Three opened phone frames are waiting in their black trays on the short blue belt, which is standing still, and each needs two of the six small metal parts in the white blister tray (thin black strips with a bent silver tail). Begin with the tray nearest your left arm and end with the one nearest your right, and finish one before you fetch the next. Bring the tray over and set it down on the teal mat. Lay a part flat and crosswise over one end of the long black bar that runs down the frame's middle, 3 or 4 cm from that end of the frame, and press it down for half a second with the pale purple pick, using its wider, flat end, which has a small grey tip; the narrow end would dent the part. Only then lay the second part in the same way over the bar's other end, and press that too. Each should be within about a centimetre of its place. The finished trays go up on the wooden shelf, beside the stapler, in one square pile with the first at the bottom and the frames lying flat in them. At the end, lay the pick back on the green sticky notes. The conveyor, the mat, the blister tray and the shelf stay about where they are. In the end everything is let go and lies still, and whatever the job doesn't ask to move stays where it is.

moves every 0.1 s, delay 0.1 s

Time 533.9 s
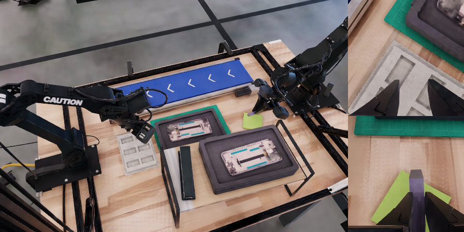C553 R578706410443580482468499595009 L470701388526592530577499436022

hold
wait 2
R497505499499500502492
R493509498498500504492
R492512498498500504492
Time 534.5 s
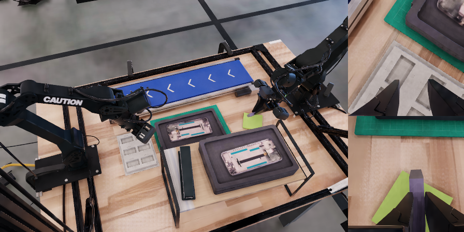C553 R577707409442579481468499595009 L470701388526592530577499436022

R492512497499499504492
R492512497499499504492
R492511496499500504492
R492511497499500504492
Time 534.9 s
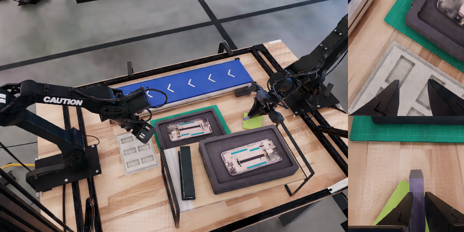C553 R574712408437575479468499595009 L470701388526592530577499436022

R492511497498500504492
R492511497498500504492
R493510497499500503492
R495507498
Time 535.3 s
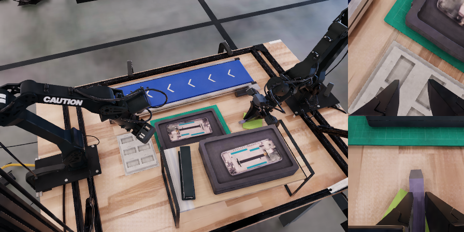C553 R570716407433571478468500595009 L470701388526592530577499436022

R498505499
R500505500
R500504500
R499502500
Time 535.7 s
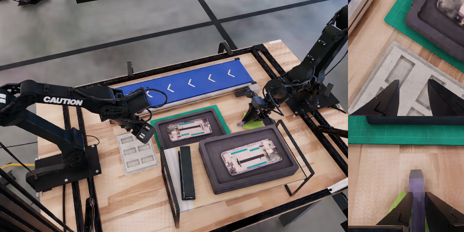C553 R570718407433571478468500595009 L470701388526592530577499436022

hold
hold
R501501500500500501515
R500500500500500501515
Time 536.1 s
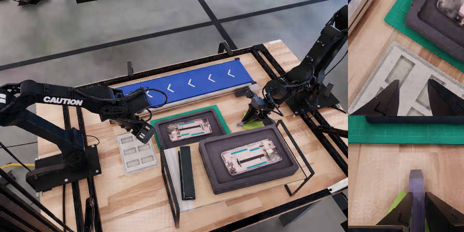C553 R570719407433570478468499595010 L470701388526592530577499436022

R500500500500500500512
hold
hold
hold
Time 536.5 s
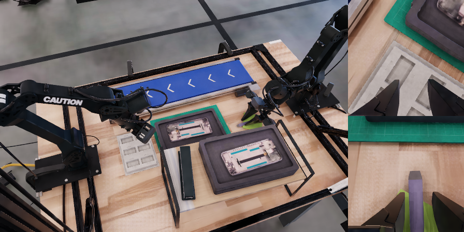C553 R570719407433570478468499595022 L470701388526592531577499436022

hold
R500496500
R500492500
R500487500
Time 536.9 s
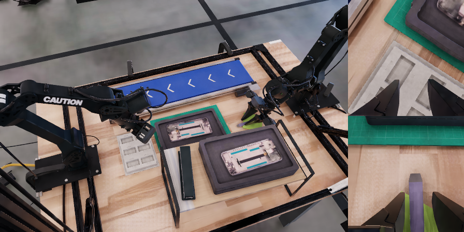C553 R570718407432570477468499595022 L470701388526592530577499436022

R500486500
R500485500
R500485500
R500487500
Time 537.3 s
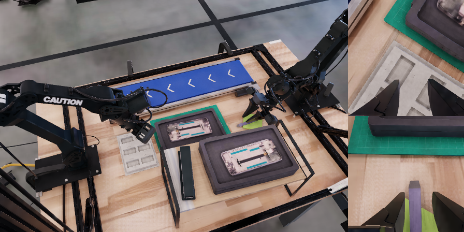C553 R570712407432570477468499595022 L470701388526592530577499436022

R500493500
R499497500
hold
hold
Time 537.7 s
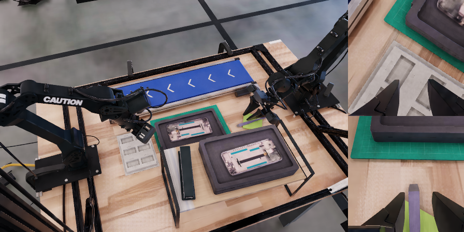C553 R570710407432570478468499595022 L470701388526592530577499436022

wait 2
R501499500
R503498504501500499500
R504496509502500498500
R508494513502500496500
R511491515502500495500
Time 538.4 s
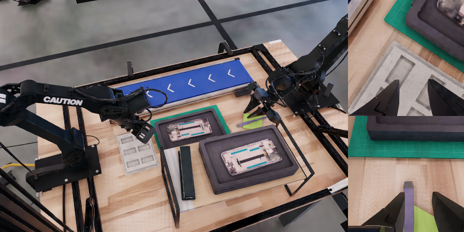C553 R571708409434572479468498595022 L470701388526592530577499436022

R514491517503500494500
R518491518503500494500
R520490518502500494500
R522491516501500494500
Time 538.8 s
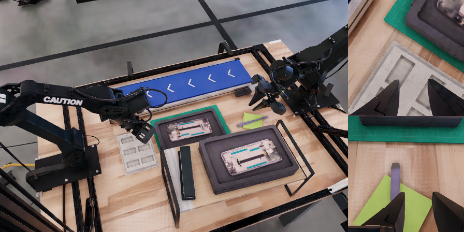C553 R577704416439577481468498595022 L470701388526592530577499436022

R522492514501500495500
R520493511501499496500
R516496509500500497500
R511498505
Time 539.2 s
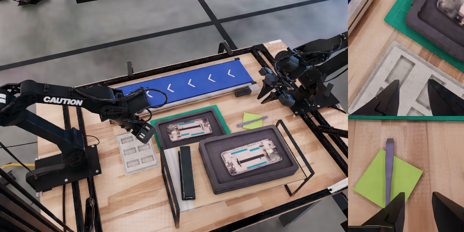C553 R585701421445582482468499595022 L470701388526592530577499436022

R504499502
hold
hold
hold
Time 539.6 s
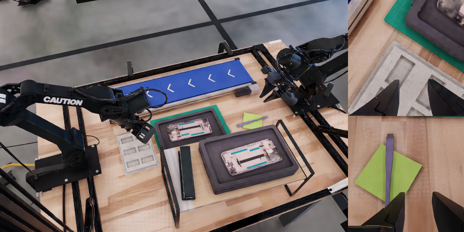C553 R587701422445582482468500595022 L470701388526592530577499436022

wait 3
L503500501500501500500
L514500504500505499500
L528500509500510497500
L541499516501514495500
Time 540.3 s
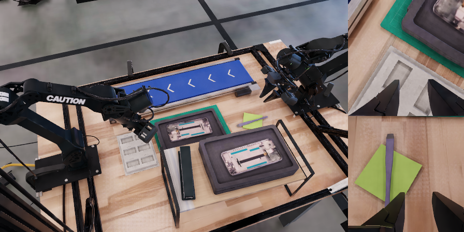C553 R587701422445582482468500595022 L473701389528591530574499433022

L549501522502517494500
L554503527503519493500
L555505531505520493500
L552507534506520492500
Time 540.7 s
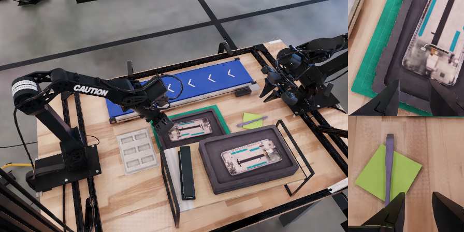C553 R587701422445582482468500595022 L493703399542588523556495417022

L545509534507518492500
L537510531507515493500
L527509524507512495500
L516506515504507497500
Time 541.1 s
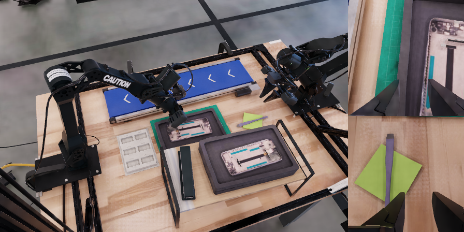C553 R587701422445582482468500595022 L510707411556581519534498406022

L506503506502503499500
L502500502
hold
hold
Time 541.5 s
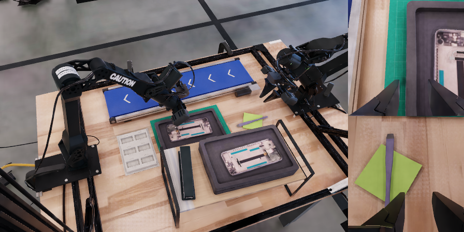C553 R587701422445582482468500595022 L513708414558579519530500405022

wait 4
L500505500
L500511499
L499513500
L499514500
L500513500
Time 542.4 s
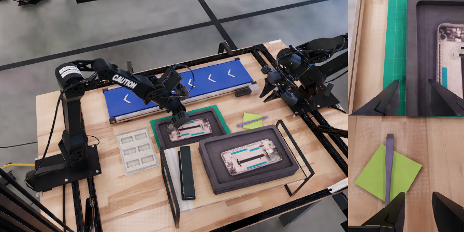C553 R587701422445582482468500595022 L512711414558579519530500405022

L500512499
L499508500
L499505500
L500505500
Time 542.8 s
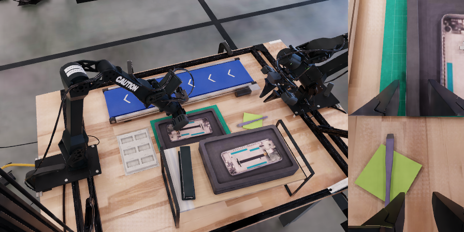C553 R587701422445582482468500595022 L512715414558579519530500405022

L500505500
L500503500
hold
hold
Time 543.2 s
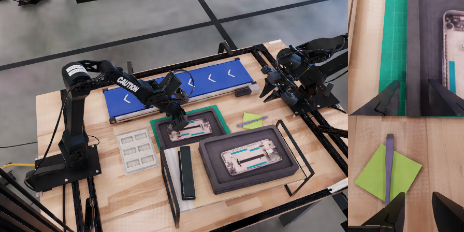C553 R587701422445582482468500595022 L512717414558579519530500405022

L499501500500500501477
L499501500500500500477
L500500500500500500489
L500501499500501500490
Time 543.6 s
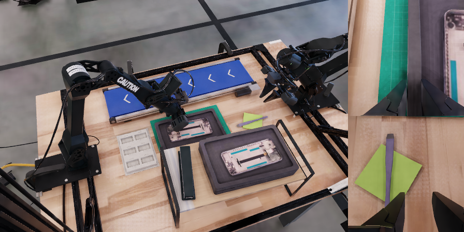C553 R587701422445582482468500595022 L512717414558579519530500405010

L500500500500500500490
L500500500500500500490
L500496501
L500492500
L500488500
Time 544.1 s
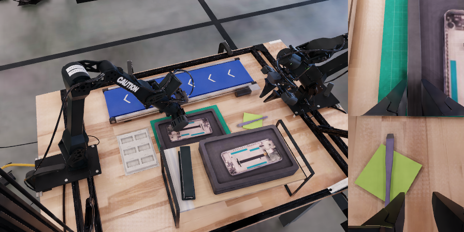C553 R587701422445582482468500595022 L512716414558579519530500405011

L501484500
L501483500
L501483500
L501487501
